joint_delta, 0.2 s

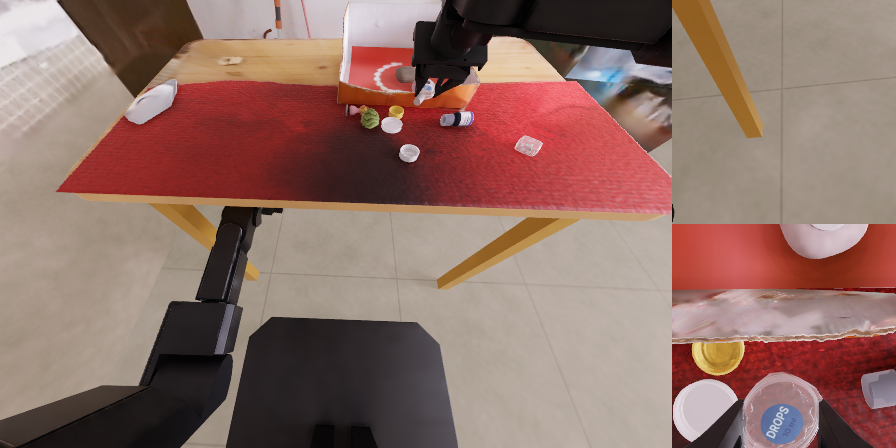R joints -94 28 93 -99 -99 -75 63, 638 -130 71, 38 -2 -93, -7 -100 0, 31. L joints 7 -8 -1 87 0 -1 -33, 618 257 -210, 87 6 -50, -2 -99 -15, 99. Torso joints 200. Base. Camera 219 23 286, 50 2 -86, 4 -100 0

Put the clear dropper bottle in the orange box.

R478486504537499539513483 B500500500
